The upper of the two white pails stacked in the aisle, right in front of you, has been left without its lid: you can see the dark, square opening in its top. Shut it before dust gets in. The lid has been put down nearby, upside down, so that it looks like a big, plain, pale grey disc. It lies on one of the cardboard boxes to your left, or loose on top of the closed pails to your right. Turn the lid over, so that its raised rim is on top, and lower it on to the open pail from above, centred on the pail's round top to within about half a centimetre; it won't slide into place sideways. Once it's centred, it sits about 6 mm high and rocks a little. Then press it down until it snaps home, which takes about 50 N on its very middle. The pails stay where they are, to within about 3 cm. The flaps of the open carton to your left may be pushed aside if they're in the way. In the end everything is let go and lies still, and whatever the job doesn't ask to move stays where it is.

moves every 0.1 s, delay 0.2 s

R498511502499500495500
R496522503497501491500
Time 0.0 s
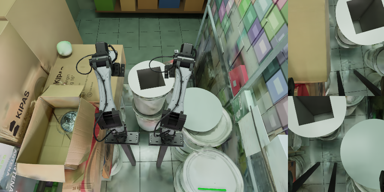C559 R539696397501591541600501497098 L453695403505589545600497494098

R494532502497502486500
R495533499498504482500
R498526496499505482500
R501526496500507481495
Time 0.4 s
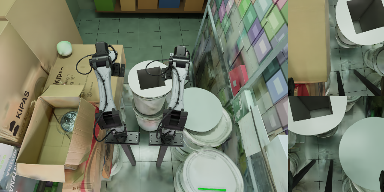C559 R535708400508593536600491500098 L453695403505589545600497494098

R503528499501507479495
R503525498501507481500
R504526499501507480500
R504528502502506479500
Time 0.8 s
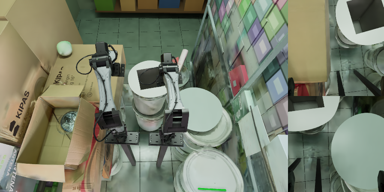C559 R533721399525591532596474499094 L453695403505589545600497494098

R503527502502505481500
R504530501500505480495
R503532502500505479495
R502529502500505480500
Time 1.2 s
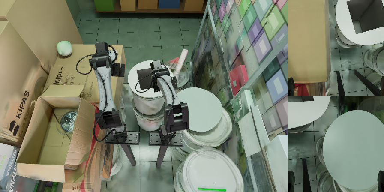C559 R531732399541586531590457498092 L453695403505589545600497494098

R503529500501505479500
R502529501502505479500
R502526500502504481500
R503527498501504480500
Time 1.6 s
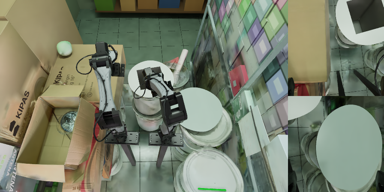C559 R530746399559576526579439499090 L453695403505589545600497494098

R502528497502504479500
R501524498502504481500
R502525496503504481494
R502525495505503480494
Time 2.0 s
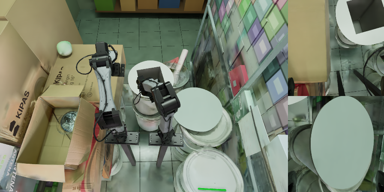C559 R529757396572566520567426502090 L453695403505589545600497494098

R501522496505502483500
R502522492505501482500
R502523490505501480500
R501519493505500483500
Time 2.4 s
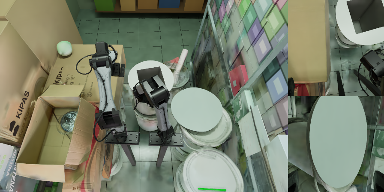C559 R530767393583553517554416502085 L453695403505589545600497494098

R500521496507499483495
R498522498508498483495
R497519500508497486500
R501521497507498486500
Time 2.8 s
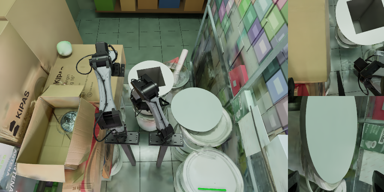C559 R532776386593534514533406507080 L453695403505589545600497494098

R501522499506498485500
R501521500506497488500
R503520500506497490500
R502517504505497491500
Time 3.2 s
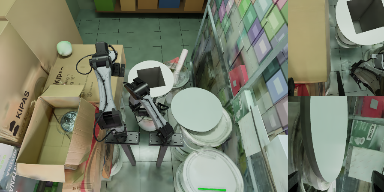C559 R534784382598516514515402510080 L453695403505589545600497494098

R502519504503497490500
R503517503502498492500
R501511504504498496500
R501509507504498497495
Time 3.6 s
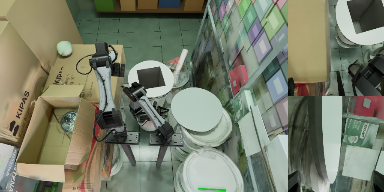C559 R536789380599504514503401512080 L453695403505589545600497494098

R501508508503498497495
R503510508502498497500
R504510507501499496500
R504509508501499496500
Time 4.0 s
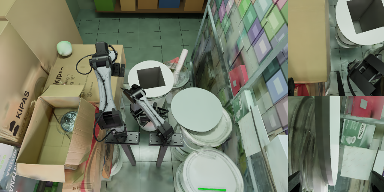C559 R537791381599500515499401511076 L453695403505589545600497494098

R504510507502499497500
R503508506502499498500
R501505505
R500503505
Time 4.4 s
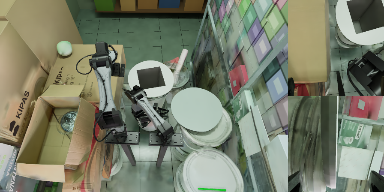C559 R538793382599496515494401512076 L453695403505589545600497494098

R500502504
R500503504
R500503504
R500502503
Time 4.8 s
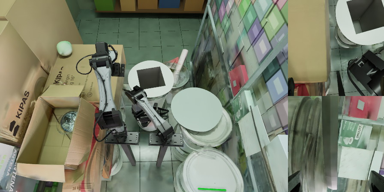C559 R538793383599495516494401511076 L453695403505589545600497494098

hold
hold
hold
hold
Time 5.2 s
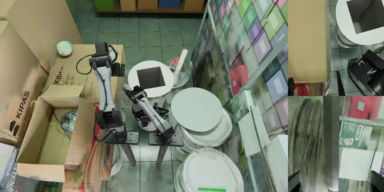C559 R538794383599495516494401510076 L453695403505589545600497494098

hold
R515501502500500500486
R530502504500500500486
R534502505500499500493
R533501505500497500491
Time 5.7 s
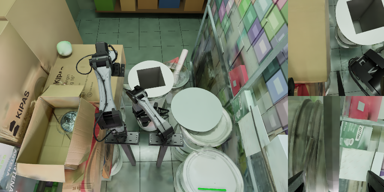C559 R542794384599496514494401510063 L453695403505589545600497494098

R530500507500496500491
R523500507501496501488
R516499505501496501491
R506499504500496500460
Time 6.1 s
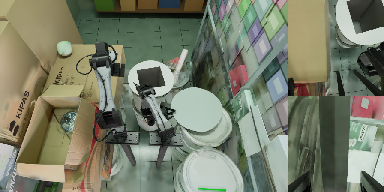C559 R553795386599495512494401510050 L453695403505589545600497494098

R502499502500497500460
R501499500500498500473
R501499499500499500481
R500499500499499500481
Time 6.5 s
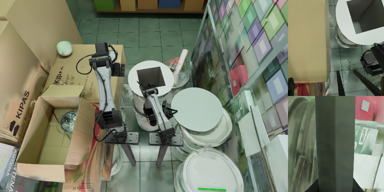C559 R554795387599495515494401509020 L453695403505589545600497494098

R500499500499499500481
R500489500
R500479500
R496465500
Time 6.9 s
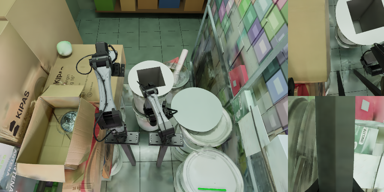C559 R554795386599495516494401509020 L453695403505589545600497494098

R490454504503501501490
R481444515509505506490
R474439522513510511490
R470436525513512516490
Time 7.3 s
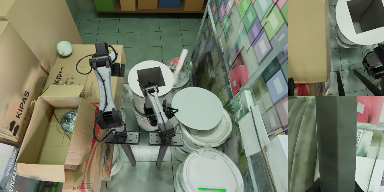C559 R554785387598497519495400508020 L453695403505589545600497494098

R471437522510511519490
R481459509501508513490
R490478501495503506490
R496491499493500501490
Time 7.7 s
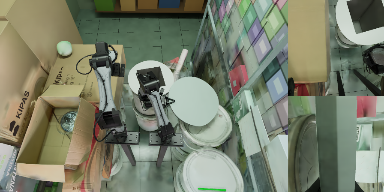C559 R545767396599513507514402487020 L453695403505589545600497494098

R496491502496497500490
R496489507499495499490
R496487509500494498490
R496487509501494498490
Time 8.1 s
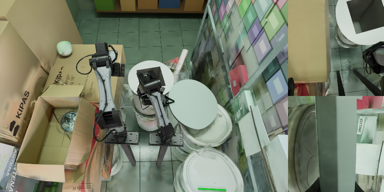C559 R545768393599516501516402493020 L453695403505589545600497494098

R497488509502494499490
R498491508503495499490
R499495505502497499490
R500500502
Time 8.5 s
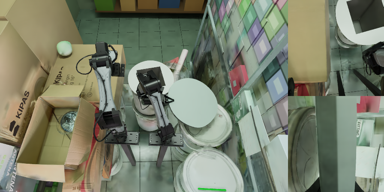C559 R544765395599515506515401493020 L453695403505589545600497494098

hold
hold
hold
R494483507504502508490
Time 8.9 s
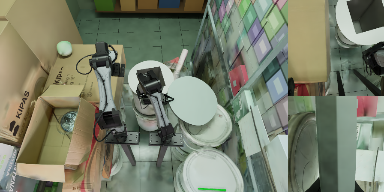C559 R544764395599514507515401493020 L453695403505589545600497494098

R487464516508502515490
R482447521511502521490
R481441523510500523490
R483443522508498523490
R485442520507496522490
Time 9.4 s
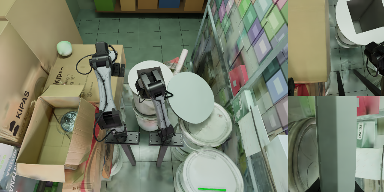C559 R539748400594535508535409478020 L453695403505589545600497494098

R489440518508495522490
R493437517509494521490
R498436514510494521490
R501435512510494521490
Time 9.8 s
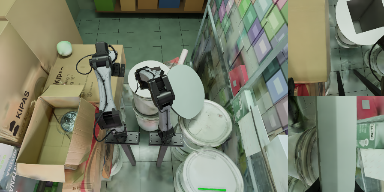C559 R534733403582555513557422472020 L453695403505589545600497494098

R502439510511494521490
R502441509512494521490
R501446508512495522490
R500450507512495523490
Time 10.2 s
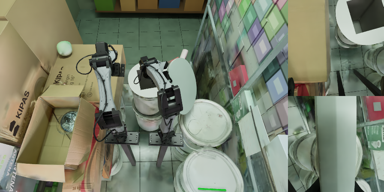C559 R535717403566572520574441469020 L453695403505589545600497494098

R498455509514495524490
R495458511515494526490
R492461514516494527490
R490463516517493527490
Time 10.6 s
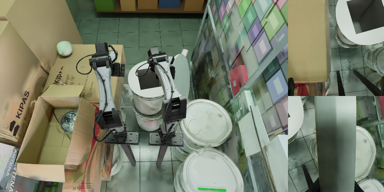C559 R536706402548584525586461467020 L453695403505589545600497494098

R487466520518493528490
R484467524520492529490
R482467531522492530490
R480465535524491531490
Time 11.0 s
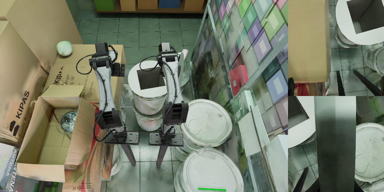C559 R536703402527591530592484465020 L453695403505589545600497494098

R480465537525490531490
R479465540526490531490
R479467543526489531490
R479470543525488532490
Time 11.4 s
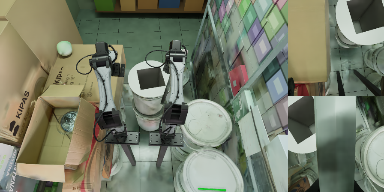C559 R536701409507591541592510463020 L453695403505589545600497494098

R480477544524487533490
R480484545523485534490
R482490545522484535490
R482490543522483536490
